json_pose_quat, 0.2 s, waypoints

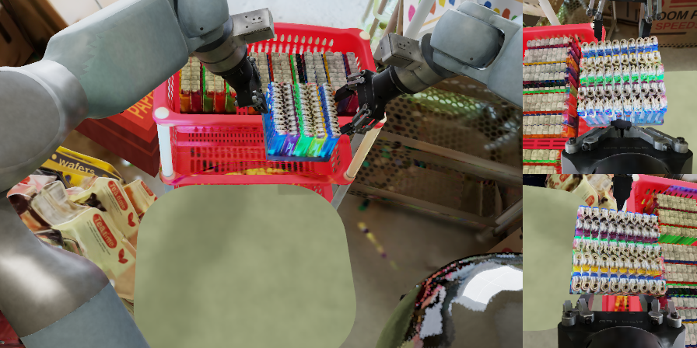R 567 -77 714, 15 44 -89, 99 0 16, 65. L 568 56 732, 8 -44 -89, -100 -1 -9, 0. Camera 3 184 1500, 49 -13 -86, -6 -99 11
{"right": {"position": [0.567, -0.077, 0.714], "rotation": [0.101, -0.674, -0.700, -0.214], "gripper": 0.065}, "left": {"position": [0.568, 0.056, 0.732], "rotation": [0.130, 0.684, -0.691, 0.192], "gripper": 0.000}}

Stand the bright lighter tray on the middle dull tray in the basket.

{"right": {"position": [0.594, -0.056, 0.727], "rotation": [0.108, -0.665, -0.704, -0.225]}, "left": {"position": [0.594, 0.045, 0.738], "rotation": [0.131, 0.672, -0.699, 0.206]}}
